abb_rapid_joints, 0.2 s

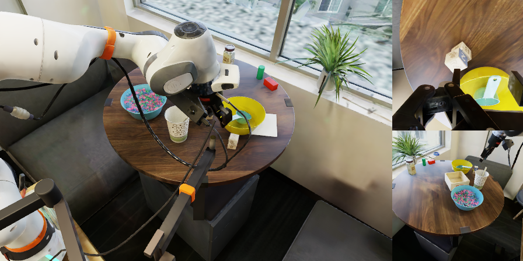R joints -7 -1 -11 -117 4 134 -15, 595 -187 147, 30 -5 -95, 12 99 -2, 55. Camera 104 -579 755, 49 48 -73, 71 -70 1
MoveAbsJ [-7.3,-0.6,-11.0,-116.9,3.8,134.1,-14.8], vmax, fine, tool0;
g_MoveTo 54.6;

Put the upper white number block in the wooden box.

MoveAbsJ [-9.5,14.4,-11.5,-97.4,8.5,118.2,-39.4], vmax, fine, tool0;
